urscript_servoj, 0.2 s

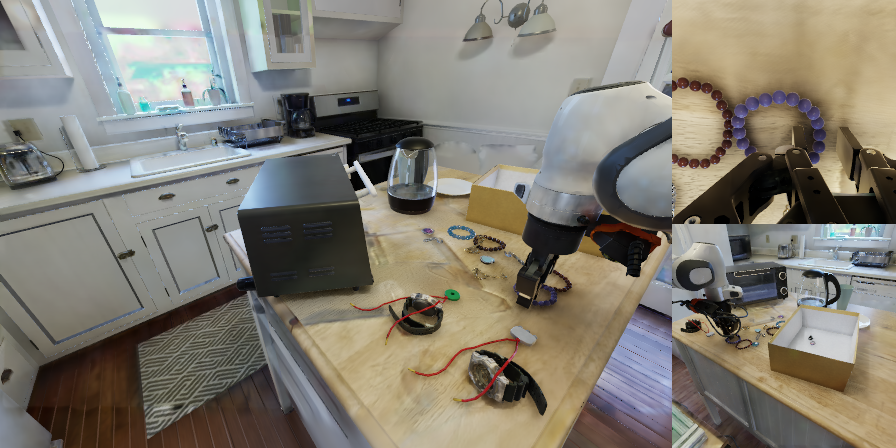R joints -14 2 9 -159 -4 161 -2, 385 -29 15, 1 0 -100, -2 100 0, 29. Camera 302 467 382, 71 -53 -47, -63 -78 -6
servoj([-0.2454, 0.0406, 0.1577, -2.7740, -0.0612, 2.8110, -0.0358])
rq_move(171)

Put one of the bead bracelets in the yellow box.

servoj([-0.2468, 0.0371, 0.1583, -2.7765, -0.0438, 2.8027, -0.0530])
rq_move(254)
